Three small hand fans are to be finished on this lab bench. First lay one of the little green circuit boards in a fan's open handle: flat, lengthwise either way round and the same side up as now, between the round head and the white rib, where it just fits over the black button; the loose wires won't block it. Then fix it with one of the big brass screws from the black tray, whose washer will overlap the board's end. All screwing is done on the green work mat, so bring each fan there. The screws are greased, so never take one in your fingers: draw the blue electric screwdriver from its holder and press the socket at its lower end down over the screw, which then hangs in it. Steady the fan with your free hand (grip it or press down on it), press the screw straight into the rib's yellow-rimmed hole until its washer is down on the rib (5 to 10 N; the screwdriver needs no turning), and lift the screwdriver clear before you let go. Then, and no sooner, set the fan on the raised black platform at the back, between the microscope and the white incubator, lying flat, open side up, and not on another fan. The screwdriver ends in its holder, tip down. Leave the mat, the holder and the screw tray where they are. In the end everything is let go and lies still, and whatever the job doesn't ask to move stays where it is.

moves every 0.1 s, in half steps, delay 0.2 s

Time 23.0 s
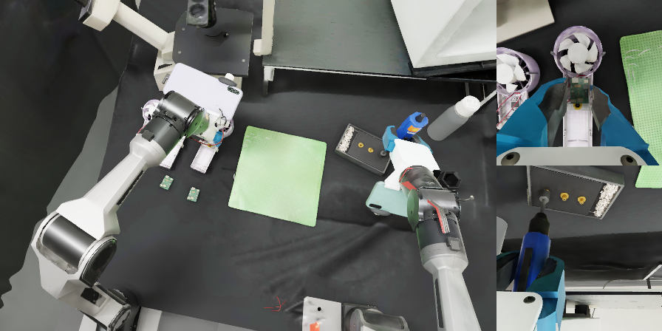C571 R590693339513571569402499520031 L480715344512594533592502461018

R500468496511502500490
R499464493512500498490
R498474495507500499490
R498488495
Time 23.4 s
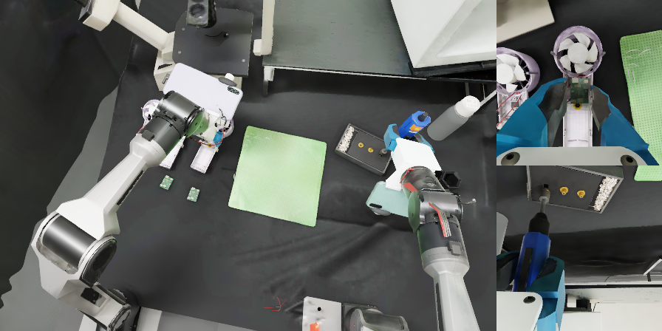C571 R590689339514568571402498521031 L480715344512594533592502461018

R499496497
R499496497
R500496496
R500496496
R500498496
hold
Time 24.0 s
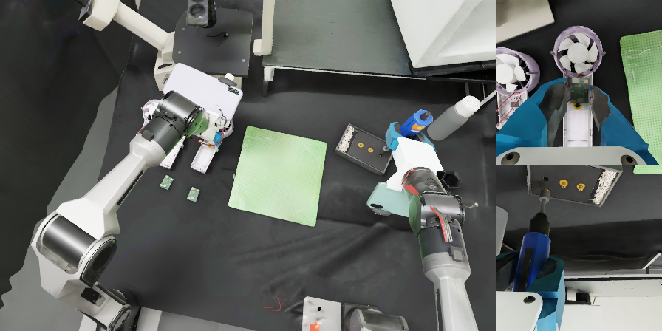C571 R590687339514567573402498521031 L480715344512594533592502461018

R499504497
hold
hold
hold
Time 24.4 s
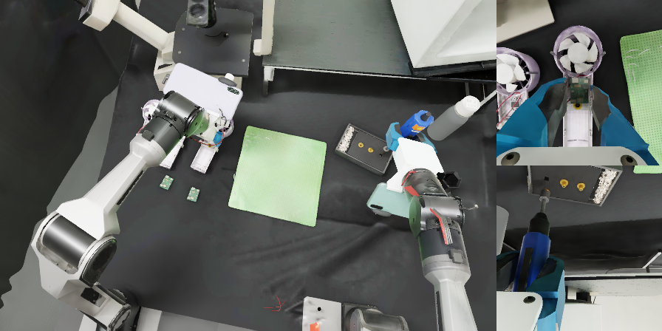C571 R590687338514567573402498521031 L480715344512594533592502461018

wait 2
R471468497505492498490
R442436494510484497490
R429448482505480498490
R430472476500478500490
R431494472496478500490
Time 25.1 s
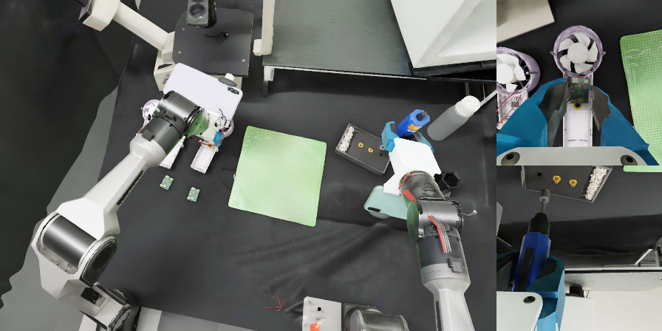C571 R583681337510565576401499514031 L480715344512594533592502461018

R430506470493478501490
R425510468492478499490
R419510465492476499490
R415508464494474500490
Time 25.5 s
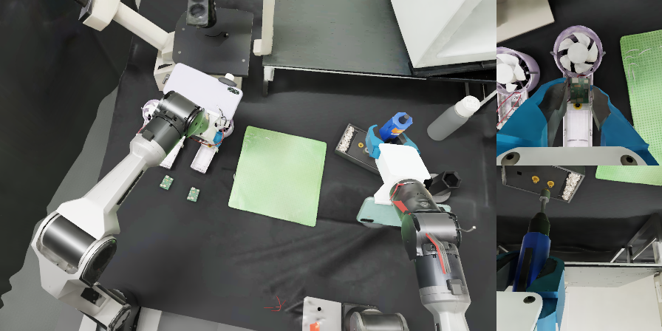C571 R571679333501566575400499502031 L480715344512594533592502461018

R438506473496480500490
R438506473496480499490
R428506469494478498490
R419506465494474500490
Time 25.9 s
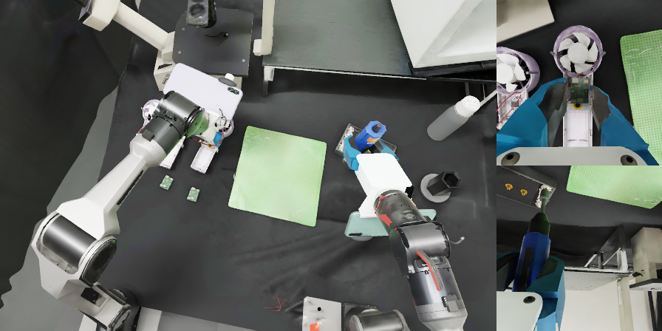C571 R559679328492567574401500489031 L480715344512594533592502461018

R440508472494482500490
R440506472496482499490
R430506470496478500490
R425504468494476498490
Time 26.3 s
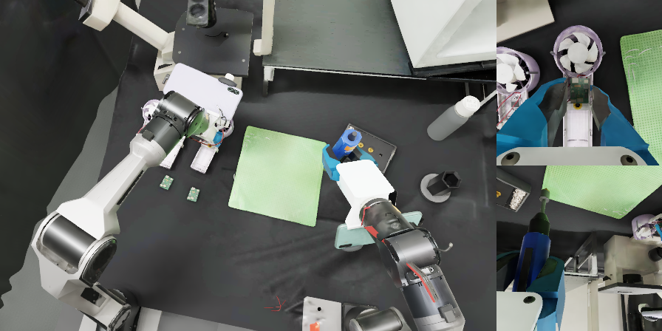C571 R546680323482568571403500476031 L480715344512594533592502461018

R443506475494480498490
R444508495494486498490
R444506512497488497490
R442506520496488499490
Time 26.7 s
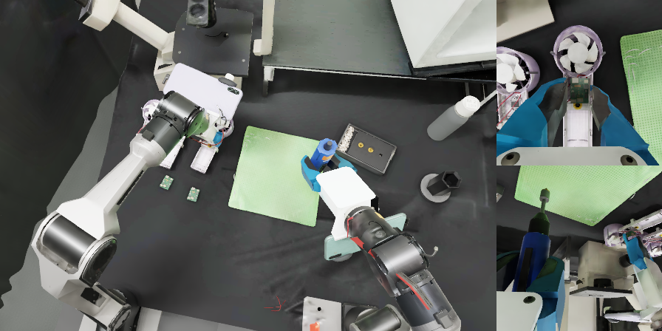C571 R535681319474570567407500464031 L480715344512594533592502461018

R452504522498490499490
R463500528502494501490
R467498528506494502490
R472498527505496504490
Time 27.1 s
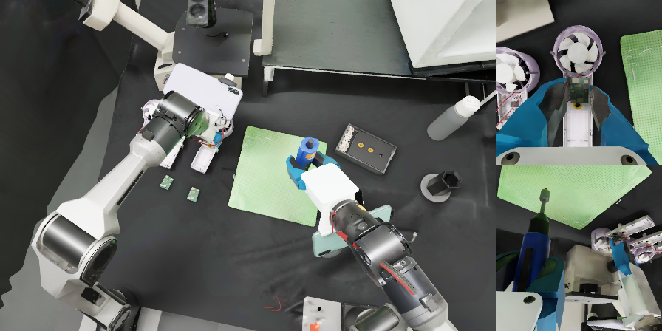C571 R528683320472572563409500459031 L480716344512594533592502461018

R478498528506498502490
R481502525504498501490
R483502521
R483502521504498501490
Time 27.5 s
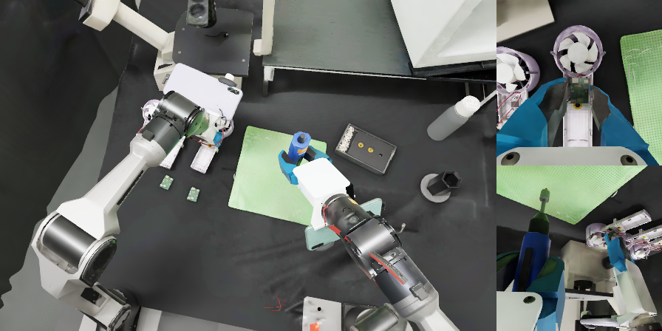C571 R524684324470570565409500458031 L480716344512594533592502461018

R483502521
R486498518
R491500511
R494498509
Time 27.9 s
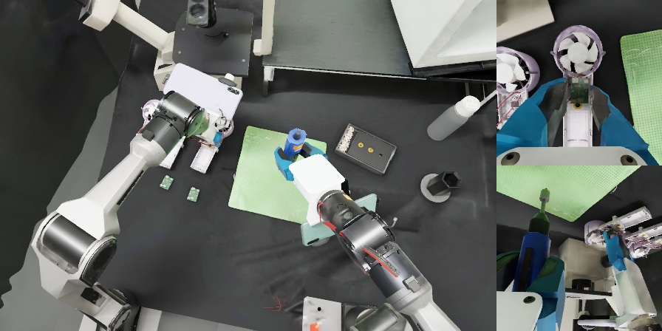C571 R523684326469569565410500457031 L480716344512594533592502461018

R494498509
R494498509
R494498509
R495496507
R498494506
